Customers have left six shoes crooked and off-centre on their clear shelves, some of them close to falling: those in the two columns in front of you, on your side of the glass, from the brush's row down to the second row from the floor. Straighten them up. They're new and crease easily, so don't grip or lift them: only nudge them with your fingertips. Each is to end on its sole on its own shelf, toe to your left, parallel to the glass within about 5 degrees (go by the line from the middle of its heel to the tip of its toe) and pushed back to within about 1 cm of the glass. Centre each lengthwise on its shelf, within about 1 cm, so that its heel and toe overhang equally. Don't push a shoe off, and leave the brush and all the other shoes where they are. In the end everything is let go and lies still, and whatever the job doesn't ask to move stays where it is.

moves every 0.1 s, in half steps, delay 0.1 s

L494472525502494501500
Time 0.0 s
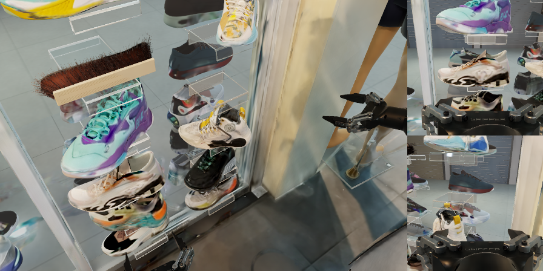C544 R579634412424526559561501579103e676645292 L468668343459525588590494544104e547651197

L490446548504490505500
L492418572509492505500e446548554
L489416577505492503500e424552564
L489410580506494506500
L489406580507494504500
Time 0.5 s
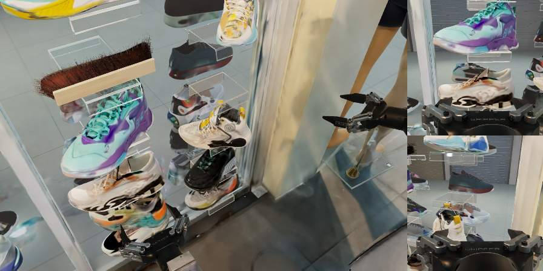C544 R579634412424526559561501579103e676645292 L464654356451523584586496551104e538660209

L485410575507492504500e434544605
L483404574509492505500e424534606
L493444547504496505500
L500478519
hold
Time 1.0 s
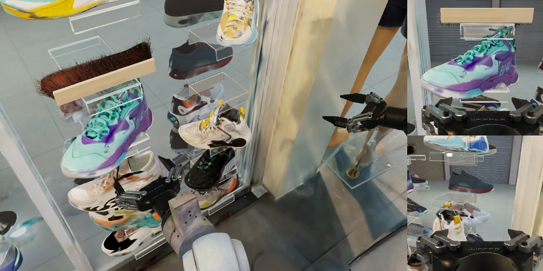C544 R579634412424526559561501579103e676645292 L461636370445517582583497556104e526669231

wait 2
L485504517
L472504535
L466500538e438500533
L464500532e428496522
L463496527499496502500
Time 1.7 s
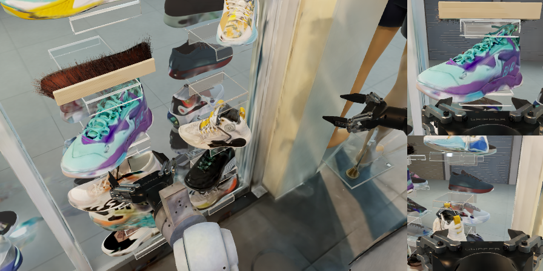C544 R579634412424526559561501579103e676645292 L456637376445518581582496557104e520669235

L466498526500494500500
L467498527500492500500e456496530
L466502526500492500500e445492525
L468502530499494502500
L470504531498494499500
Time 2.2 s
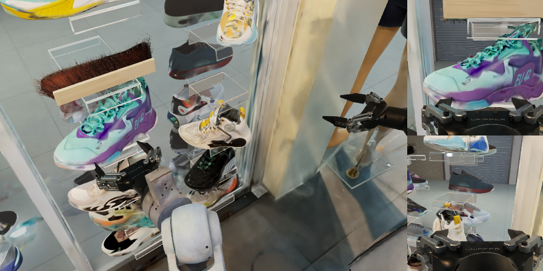C544 R579634412424526559561501579103e676645292 L447636382439517578578497562104e509668242

L477504530498494499500e458490531
L483504532e447486522
L491504527
L495506520
L497506512e463486499
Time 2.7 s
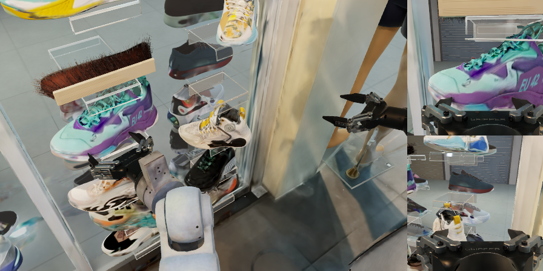C544 R579634412424526559561501579103e676645292 L442636388437517575576497565104e501666248

L500506507e455482494
L502502489499516502500
L503498472500532500500
L488496458498536499500
L472492457499534502500e415422388
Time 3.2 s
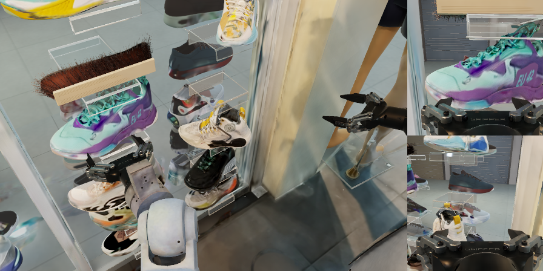C544 R579634412424526559561501579103e676645292 L443637387450518584585496552104e489659238

L460486462501534503500e412408398
L452492467498534503500
L447496472499534502500
L442496479499534502500
L440498487497532501500
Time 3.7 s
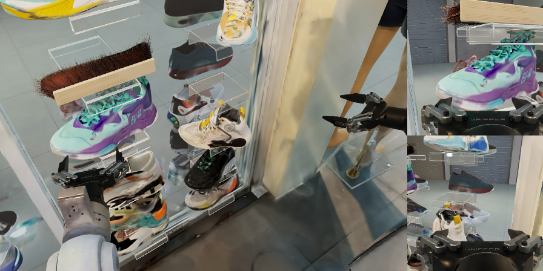C544 R579634412424526559561501579103e676645292 L437634380482517597598496519104e472640218

L440492494500532500500
L452492511500518500500
L458500519498504499500
L497500521
L510502515
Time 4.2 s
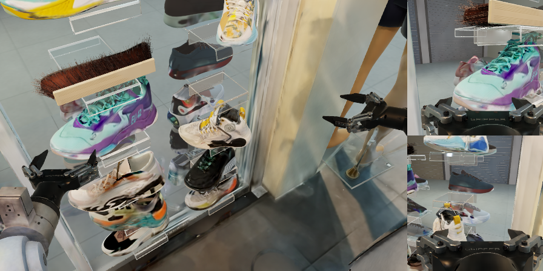C544 R579634412424526559561501579103e676645292 L427633381500518598600496501104e464632220

L516502512
L517500510
L515498509
L519500511
L522500511
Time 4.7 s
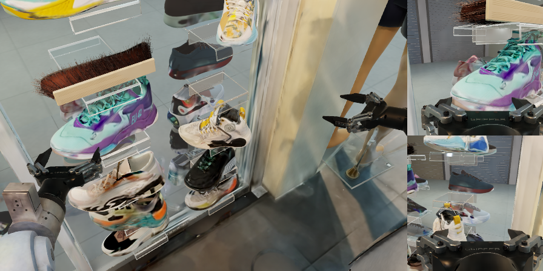C544 R579634412424526559561501579103e676645292 L429634383499518598600496502104e464634222

L522500511
L518500509
L514500504
L511500502
L511500502
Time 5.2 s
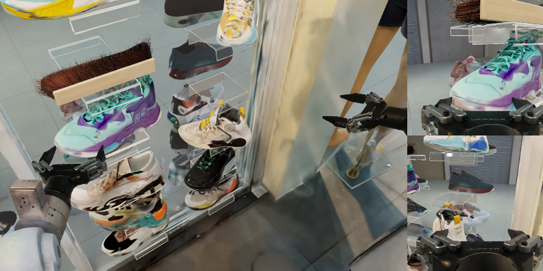C544 R579634412424526559561501579103e676645292 L431634385499518598600496502104e464634223

L511500502
L510500503
L506500501
L504500500
hold
hold
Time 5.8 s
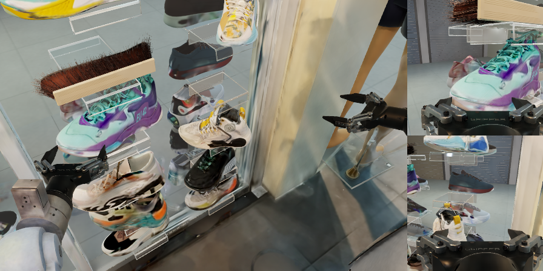C544 R579634412424526559561501579103e676645292 L432634385499518598600496501104e465635223

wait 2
L494500494500498500500
L486500489500496500500
L485498475500494500500
L488498462501492503500
L501504447501490503500
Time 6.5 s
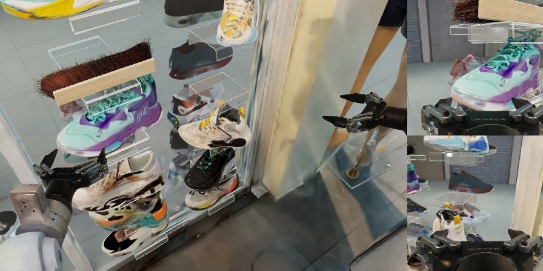C544 R579634412424526559561501579103e676645292 L431634382498518598600496503104e466634220

L517514438500488500500
L522518441497488501500
L526530453497488501500
L528542461500486500500
L533556461498486499500
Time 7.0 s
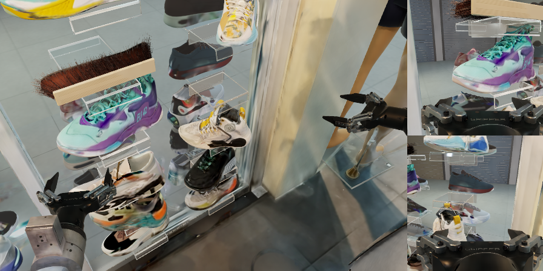C544 R579634412424526559561501579103e676645292 L436639369488518597599497513104e472632206

L522536476498490499500
L517536487499490502500e534526490
L520548491501486503500e543536495
L530568490499484497500
L520546494498490499500
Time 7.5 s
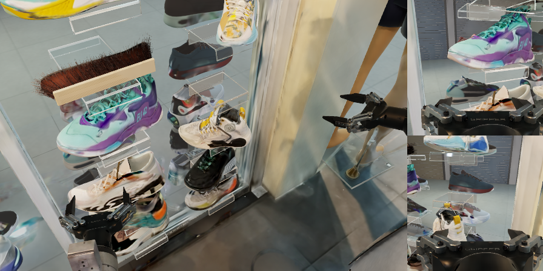C544 R579634412424526559561501579103e676645292 L442652364477519595597497524104e482638201

L516544500498490499500
L514552504500486500500
L525564506499486497500
L512548503498490499500
L507538509498490499500
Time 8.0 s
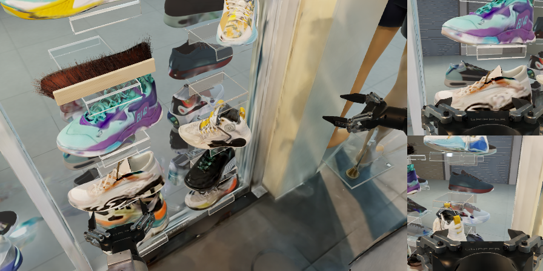C544 R579634412424526559561501579103e676645292 L449665365468520593594496533104e490645203

L498532511499488502500
L503532511500490500500
L499526506500492500500
L497520505499492502500
L495516504497492501500
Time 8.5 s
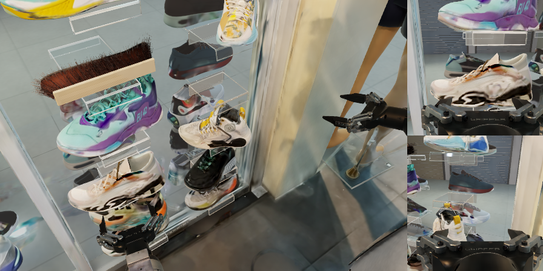C544 R579634412424526559561501579103e676645292 L450672367462521590592496540104e495651207

L497516505498494499500
L495514504500494500500
L493516503499494502500
L495514501
L493508500
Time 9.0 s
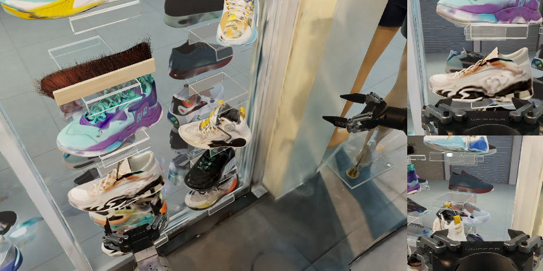C544 R579634412424526559561501579103e676645292 L451675369458521588590496543104e498654210

L490504497e510506503
L490500497e510506503
L489502496
L490502497
L490502497
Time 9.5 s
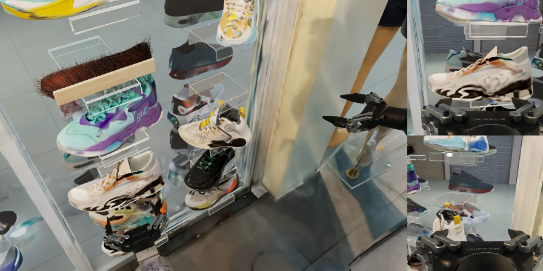C544 R579634412424526559561501579103e676645292 L451676369458521588590496543104e499655210

L492502498
L494500499
hold
hold
hold
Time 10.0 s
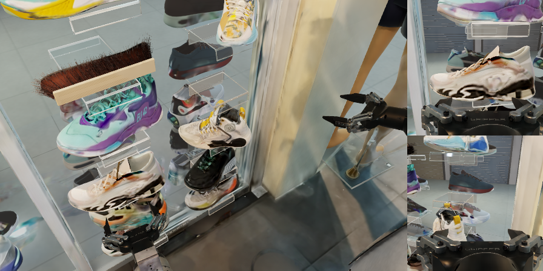C544 R579634412424526559561501579103e676645292 L451676369458521588590497544104e499655211

hold
L492500521
L482500541
L486498547501496498500
L492500544500492500500
L502500543500482500500
L505500543501472498500
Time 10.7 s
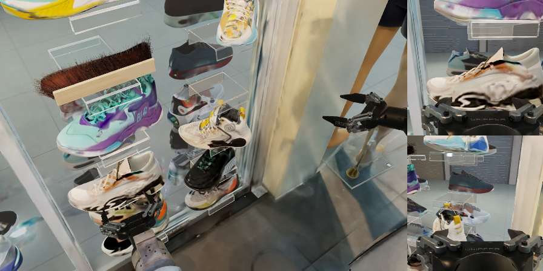C544 R579634412424526559561501579103e676645292 L446676377452522585587497550104e499660221

L507500546501484498500
L502500548
L489500542
L490500543
L494502541
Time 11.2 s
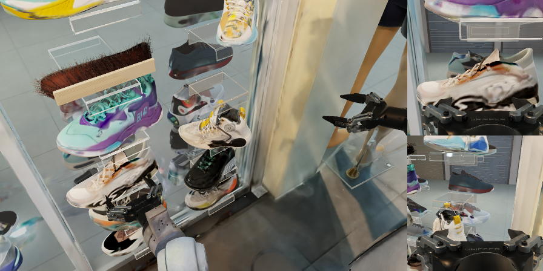C544 R579634412424526559561501579103e676645292 L444675387444521580581497558104e504665235

L495502539
L499504529
L500504523
L502504515
L504504509
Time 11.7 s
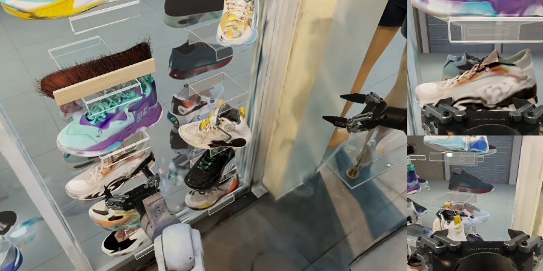C544 R579634412424526559561501579103e676645292 L442675394443521580581497558104e501665241

L503506483501516498500
L501506463501528498500e446466423
L476508446497532501500e430452411
L463500450499534502500
L442496453502532501500
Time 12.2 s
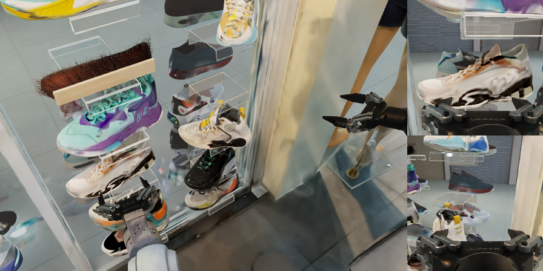C544 R579634412424526559561501579103e676645292 L442676389461522590591496540104e492659230

L433504457499532502500
L453506474499518502500
L450502486499518502500
L456502495501530498500
L432502496499524502500
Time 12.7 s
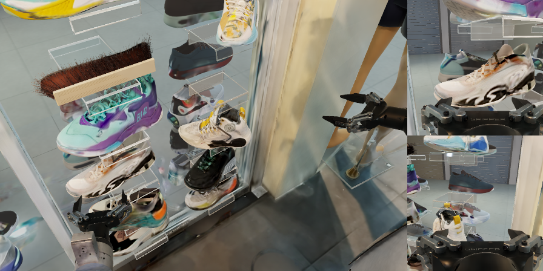C544 R579634412424526559561501579103e676645292 L432676382486521597599496515104e479649224

L444502511499516502500
L476504521500508500500
L490502520
L516504519
L525504517
